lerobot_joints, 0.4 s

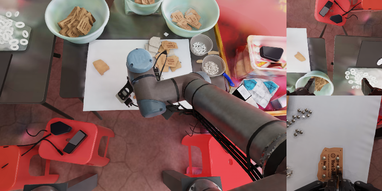R joints 104 -74 122 -139 -91 -84, 433 -61 28, 0 0 -100, -99 -16 0, 6. L joints 73 -126 113 -102 -81 -15, 374 373 418, 45 2 -89, -2 100 1, 87. Camera 178 -44 768, 32 -5 -95, -3 -100 4
{"right_j1.pos": 103.9, "right_j2.pos": -73.7, "right_j3.pos": 122.3, "right_j4.pos": -138.6, "right_j5.pos": -90.5, "right_j6.pos": -84.4, "right_grip.pos": 7, "left_j1.pos": 73.1, "left_j2.pos": -125.7, "left_j3.pos": 112.5, "left_j4.pos": -101.9, "left_j5.pos": -81.2, "left_j6.pos": -15.5, "left_grip.pos": 100}

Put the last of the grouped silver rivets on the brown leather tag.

{"right_j1.pos": 103.9, "right_j2.pos": -73.7, "right_j3.pos": 122.5, "right_j4.pos": -138.7, "right_j5.pos": -90.5, "right_j6.pos": -84.4, "right_grip.pos": 3, "left_j1.pos": 73.1, "left_j2.pos": -125.7, "left_j3.pos": 112.5, "left_j4.pos": -101.9, "left_j5.pos": -81.2, "left_j6.pos": -15.5, "left_grip.pos": 100}
